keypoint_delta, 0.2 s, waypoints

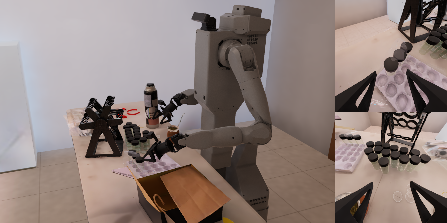R -66 778 1962, -69 54 -49, -58 -1 81, 89. L -112 795 1500, -81 52 27, 32 0 95, 69. Camera 914, 0 34 94, 100 0 0

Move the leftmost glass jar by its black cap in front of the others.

R500501500502501499501502499 L500503502494497493501497502
